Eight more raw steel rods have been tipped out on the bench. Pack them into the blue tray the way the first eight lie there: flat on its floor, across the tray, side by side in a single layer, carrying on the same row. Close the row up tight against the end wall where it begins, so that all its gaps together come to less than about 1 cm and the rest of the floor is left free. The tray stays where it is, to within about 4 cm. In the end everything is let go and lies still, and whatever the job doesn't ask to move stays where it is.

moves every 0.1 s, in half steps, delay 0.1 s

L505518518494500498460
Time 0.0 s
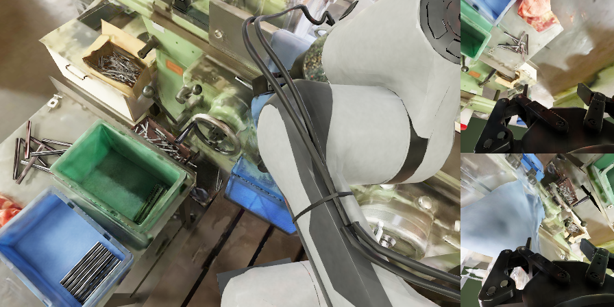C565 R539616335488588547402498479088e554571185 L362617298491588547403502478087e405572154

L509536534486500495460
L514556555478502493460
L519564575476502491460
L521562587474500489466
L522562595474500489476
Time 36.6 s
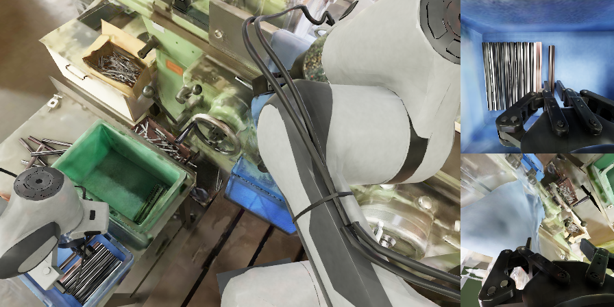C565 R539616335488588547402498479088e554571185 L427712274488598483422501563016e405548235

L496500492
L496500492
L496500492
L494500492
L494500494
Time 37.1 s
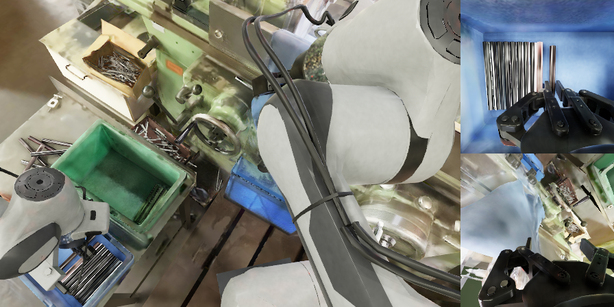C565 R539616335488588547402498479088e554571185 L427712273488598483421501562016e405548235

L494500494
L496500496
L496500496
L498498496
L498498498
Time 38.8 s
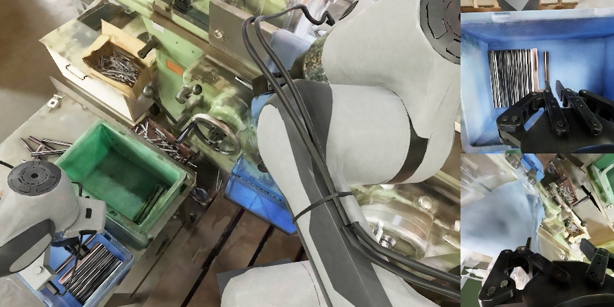C565 R539616335488588547402498479088e554571185 L426701274484597483425499566018e401545223

L477356585488528496510
L468374603486530495500
L462404607488528500500
L460430606488526502500
L462448601486524503500
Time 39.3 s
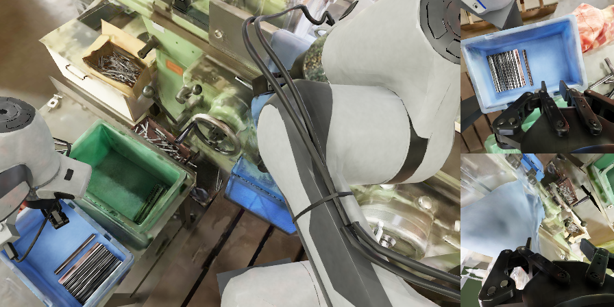C565 R539616335488588547402498479088e554571185 L422677289482597485437501578030e395545209

L473470575486516501500
L473478579486516503500
L469484585488518504500
L462480599488520506500
L469486581488516504500
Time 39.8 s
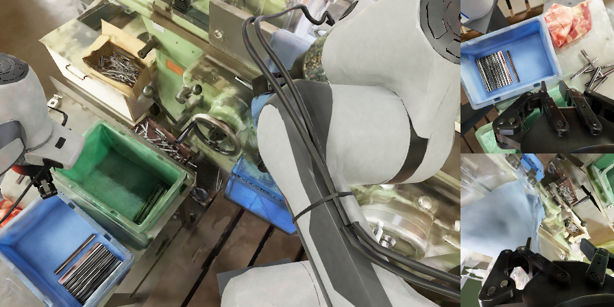C565 R539616335488588547402498479088e554571185 L417671302479597486446501584030e396544215

L467492585488516506500
L464498591488518506500
L460500602488520508500
L465502583488516506500
L465512587488516506500
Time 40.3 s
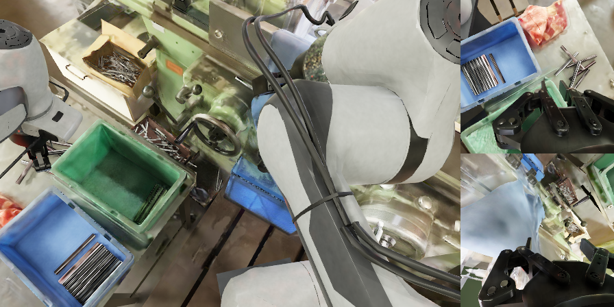C565 R539616335488588547402498479088e554571185 L413668316475596488454500589030e397545224

L462522591488516508500
L458528600490520510500
L465526583490514508500
L467546577490516508500
L469558569492516508500
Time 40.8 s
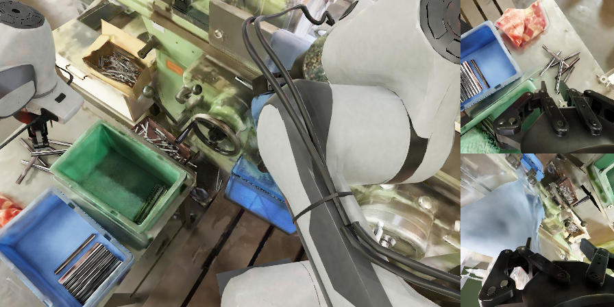C565 R539616335488588547402498479088e554571185 L409670329470595489463499593030e400548236

L469564567492516508500
L471564565494516506500
L476552557494512502500
L478548547496510502500
L481542537496510502500
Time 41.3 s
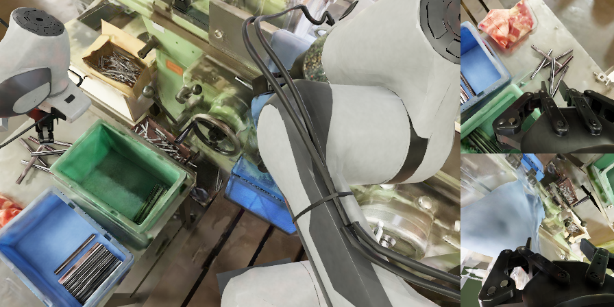C565 R539616335488588547402498479088e554571185 L406678335465593490469499595030e402551245

L481540531496510502500
L483538527496508502500
L483538527496508502500
L483536527496508502500
L483536525496506502500
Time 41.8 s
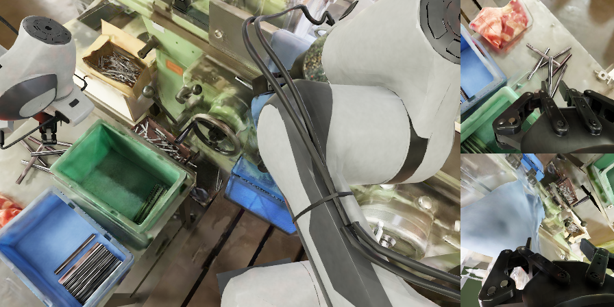C565 R539616335488588547402498479088e554571185 L406682337463593491473499596030e402553248

L483534525496506502500
L483530523496504502500
L485524523
L485520523
L485516523
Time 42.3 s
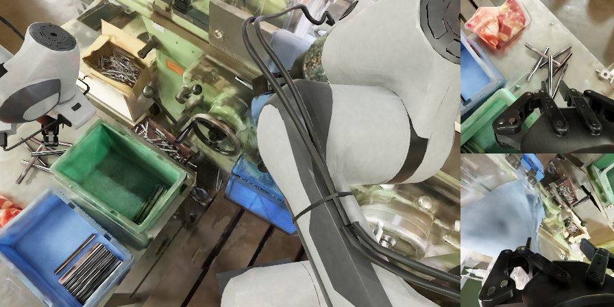C565 R539616335488588547402498479088e554571185 L406685337463592491474499597030e403554250

L485516523
L485516521
L487516520
L489512514
L494508508
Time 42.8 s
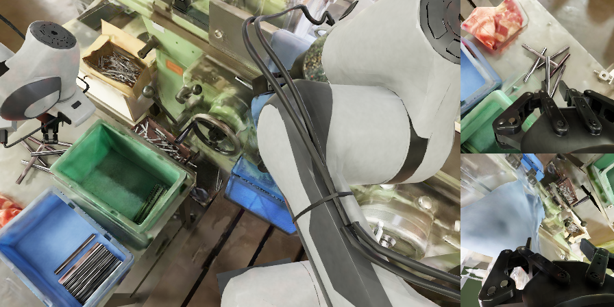C565 R539616335488588547402498479088e554571185 L404686339462592491474499597030e403555252

L498502504
hold
L502494498
L502494496
L500496494
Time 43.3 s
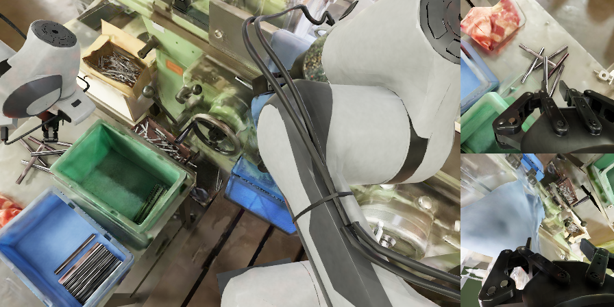C565 R539616335488588547402498479088e554571185 L404687341462592490475500597030e403556255

L500496494
L500496494
L500496494
L500496494
L500496494
L490524492
L478552489
L480552489
L474568491500498498500
L476572495
L474574497
L476570499
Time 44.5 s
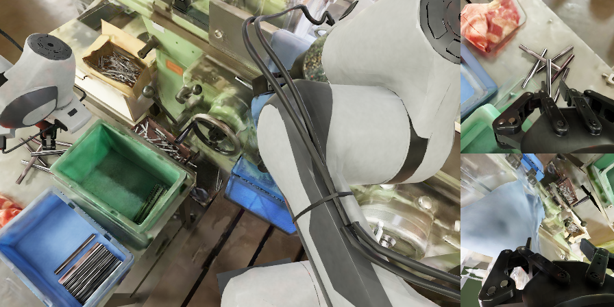C565 R539616335488588547402498479088e554571185 L400696338463592490476501597030e402557257

L484552501
L488544502
L490538504504496502500
L488536504504496502500
L488536502504494502500
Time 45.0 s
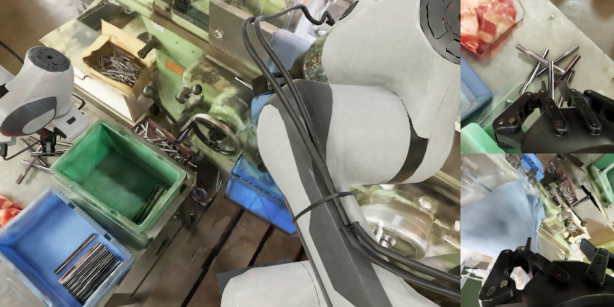C565 R539616335488588547402498479088e554571185 L398703338463593490477501597030e402560261

L488536500504494502500
L488534500502494502500
L488534500
L490530502
L492526504
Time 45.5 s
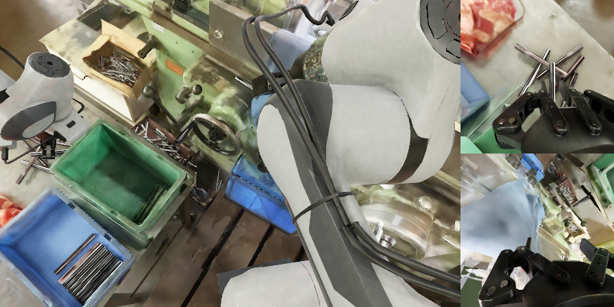C565 R539616335488588547402498479088e554571185 L396706337463592489476502597030e402561262

L494520504
L496518504
L496516506
L496516506
L496514504
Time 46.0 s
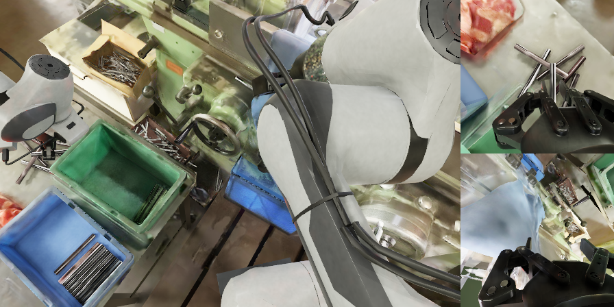C565 R539616335488588547402498479088e554571185 L396707337463592489475501597030e402562263

L498510504
L500506504
L502500504
L502496506
L502496504
